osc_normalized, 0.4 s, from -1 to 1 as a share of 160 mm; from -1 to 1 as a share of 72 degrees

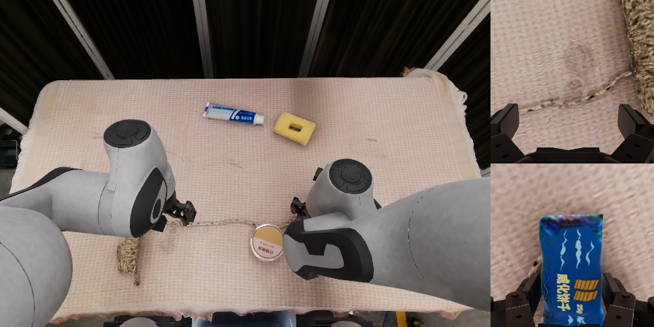R 309 -180 34, -4 0 -100, -42 -91 2, 52. L 300 184 104, -20 3 -98, 22 98 -1, 85. Camera 157 -12 828, 37 1 -93, 1 -100 -1

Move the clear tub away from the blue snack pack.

[0.071, 0.003, 0.384, 0.000, 0.000, 0.000, -0.23, 0.000, -0.001, -0.002, 0.003, -0.007, -0.004, -0.99]
